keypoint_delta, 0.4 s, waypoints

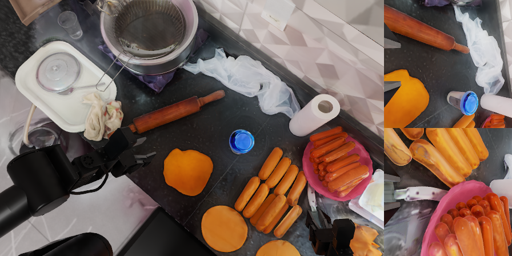R 383 1007 -17, -4 71 70, 100 0 6, 27. L -128 851 167, 59 71 39, 56 0 -83, 45. Camera 1026, 0 97 26, 100 0 0

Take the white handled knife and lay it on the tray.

R487478442547500504493500496 L523497505507500469520501487
